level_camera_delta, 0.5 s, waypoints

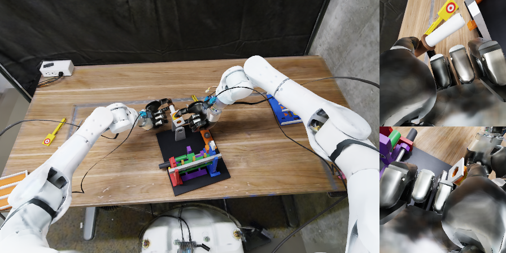R -44 749 534, -95 28 -9, -29 -96 4, 31, tips -19 -145 239, -18 -188 241, 3 -143 142, 23 -147 143, 40 -148 124. L -83 795 647, 83 0 55, 1 100 -1, 18, tips -41 153 230, -41 180 230, -19 151 138, 1 153 133, 18 163 120. Camera 875, 0 83 55, 100 0 0

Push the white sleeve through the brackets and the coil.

R500514500512500504469t500501500m500500500r500500500 L500500500500500500482t500499500m500500500
